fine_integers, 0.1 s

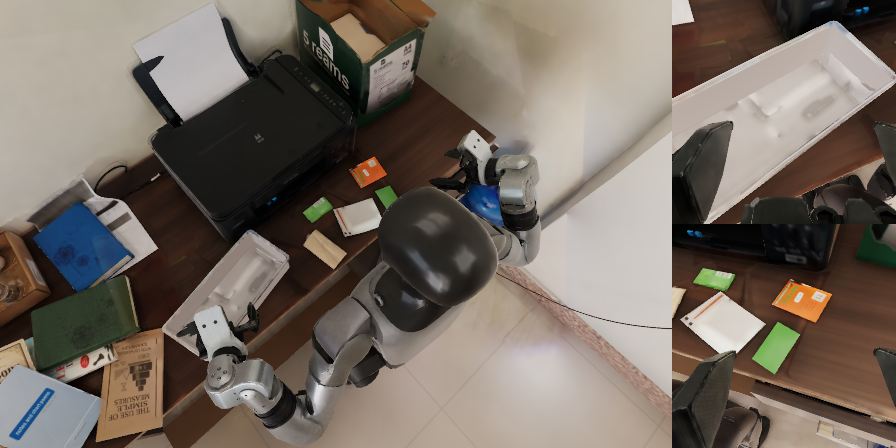R 174 -269 185, 75 34 -58, 40 -92 -2, 81. L 172 285 157, 76 -29 -59, -30 -95 7, 81. Camera -69 200 896, 34 -25 -91, -58 -81 0
17388,-26898,18521,-25672,-5153,-13241,8140,17167,28509,15729,26076,-3599,13062,8140

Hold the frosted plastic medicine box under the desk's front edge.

17388,-26898,18521,-25672,-5153,-13241,8140,18377,29594,15160,26082,-2610,12630,8140
